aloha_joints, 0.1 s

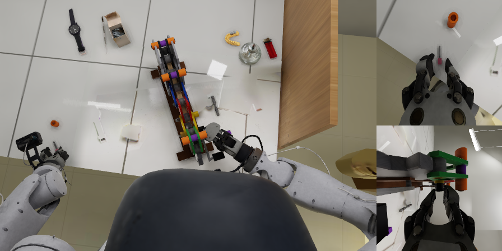R joints -31 -38 -17 -99 -129 37 2, 355 -21 161, 44 90 -2, 2 1 100, 18. L joints 129 -40 -93 -113 18 41 -12, 250 481 21, 49 32 -81, 56 -83 0, 25. Camera 177 14 1030, 21 2 -98, 11 -99 0
[2.256, -0.697, -1.626, -1.971, 0.314, 0.716, -0.206, 0.21, -0.542, -0.659, -0.297, -1.736, -2.260, 0.642, 0.041, 0.15]

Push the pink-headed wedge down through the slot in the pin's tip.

[2.237, -0.700, -1.610, -1.951, 0.316, 0.709, -0.204, 0.21, -0.542, -0.659, -0.297, -1.736, -2.260, 0.642, 0.041, 0.00]
